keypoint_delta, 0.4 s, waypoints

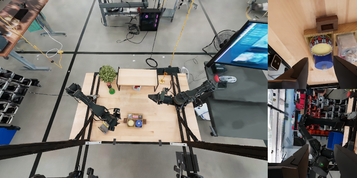R 107 651 241, -96 10 25, 13 99 10, 30. L -126 908 111, 50 86 -10, 22 -1 97, 28. Camera 1037, 0 91 42, 100 0 0

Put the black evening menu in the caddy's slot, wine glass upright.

R500500500501505500499496499 L393487440440528482411527505
